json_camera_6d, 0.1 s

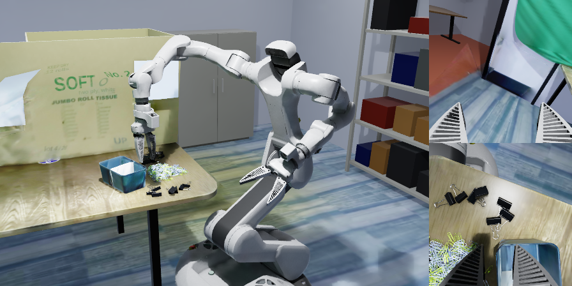R -298 64 1780, 3 97 25, -74 19 -64, 47. L 144 175 1445, -73 55 -41, -68 -51 52, 119. Base. Camera 816, 0 -94 -34
{"right": {"position": [-0.298, 0.064, 1.780], "rotation": [0.671, 0.163, -0.723, -0.740, 0.192, -0.644], "gripper": 0.047}, "left": {"position": [0.144, 0.175, 1.445], "rotation": [-0.075, -0.659, -0.748, -0.681, -0.514, 0.521], "gripper": 0.119}, "base": [0.000, 0.000, 0.000]}

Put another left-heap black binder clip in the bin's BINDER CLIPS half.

{"right": {"position": [-0.275, 0.089, 1.775], "rotation": [0.669, 0.151, -0.728, -0.740, 0.220, -0.635], "gripper": 0.050}, "left": {"position": [0.144, 0.175, 1.445], "rotation": [-0.075, -0.659, -0.749, -0.681, -0.514, 0.521], "gripper": 0.119}, "base": [0.000, 0.000, 0.000]}
